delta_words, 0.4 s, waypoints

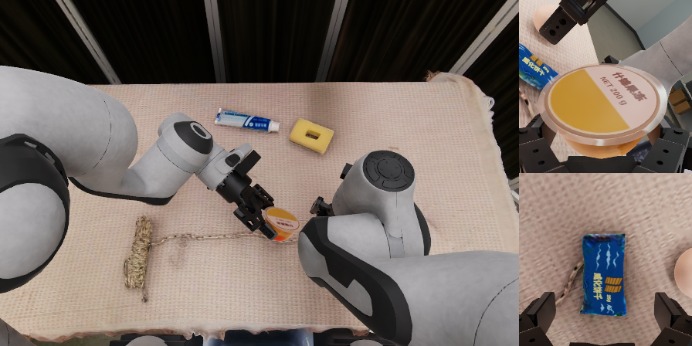R 177 730 156, 1 100 -2, 90 -2 -43, 81. L 31 714 154, 71 31 -63, -25 -73 -64, 71. Camera 828, -1 93 37, 100 1 0

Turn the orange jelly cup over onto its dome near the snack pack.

R left 5 down 12 near 6 tipaway 0 open 1 L right 11 down 29 near 41 tipaway 27 cw 15 tipright 21 close 40
